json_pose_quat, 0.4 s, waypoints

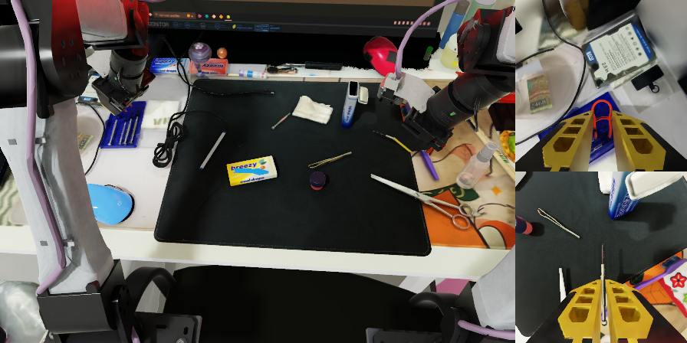R 351 -199 49, 19 36 -91, 87 -48 -1, 5. L 447 350 27, 20 47 -86, 89 -45 -4, 22. Camera -81 3 544, 57 8 -81, 8 -100 -4
{"right": {"position": [0.351, -0.199, 0.049], "rotation": [0.111, -0.843, -0.496, -0.177], "gripper": 0.005}, "left": {"position": [0.447, 0.350, 0.027], "rotation": [0.153, -0.824, -0.502, -0.212], "gripper": 0.022}}

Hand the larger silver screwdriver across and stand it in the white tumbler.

{"right": {"rotation": [0.114, -0.842, -0.497, -0.175], "gripper": 0.000}, "left": {"position": [0.453, 0.355, 0.046], "rotation": [0.155, -0.816, -0.502, -0.239], "gripper": 0.019}}
